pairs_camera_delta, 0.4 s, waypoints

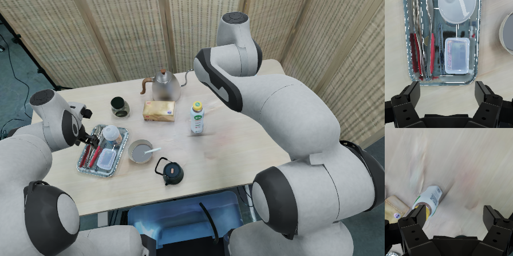R 117 -139 940, 1 47 88, 63 68 -37, 70. L -426 67 991, 1 48 88, 98 18 -11, 67. Camera 1096, -1 -48 -88

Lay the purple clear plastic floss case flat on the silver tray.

done
